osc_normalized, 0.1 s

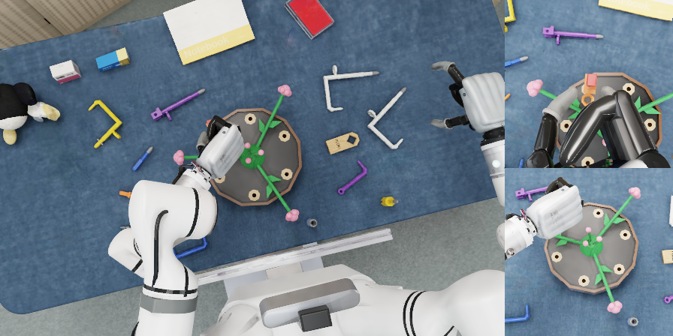R 354 -384 250, 37 58 -73, 91 -5 42, 100, tips -28 71 139, -35 165 137, -30 83 79, -44 83 63, -60 81 54. L 406 87 196, 44 12 -89, 33 -94 4, 30, tips 18 96 122, 42 124 140, 32 81 77, 43 81 61, 56 86 48. Camera 225 42 1008, 10 -2 -99, -24 -97 0

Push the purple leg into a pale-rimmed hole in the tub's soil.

[0.000, 0.000, 0.000, 0.000, 0.000, 0.000, -1.00, 0.000, 0.000, 0.000, 0.000, 0.000, 0.000, 0.000, 0.000, 0.000, 0.000, 0.000, 0.000, 0.000, 0.000, 0.000, 0.035, 0.021, 0.032, -0.054, 0.046, 0.087, 0.26, 0.000, 0.000, 0.000, 0.000, 0.000, 0.000, 0.000, 0.000, 0.000, 0.000, 0.000, 0.000, 0.000, 0.000, 0.000]
